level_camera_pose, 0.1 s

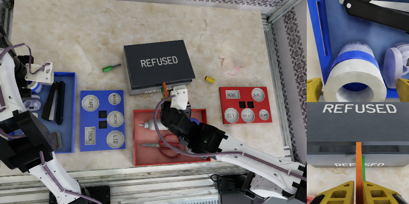R 191 730 177, -15 64 76, 98 -1 20, 7. L -283 784 228, 1 100 -3, 7 -3 -100, 80. Camera 860, 18 96 22, 98 -19 0
R548682294485564576598499520007 L429696307501600497507497400080

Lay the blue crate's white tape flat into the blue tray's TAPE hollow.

R547667298484551584598500519003 L429694308500600500507500400080
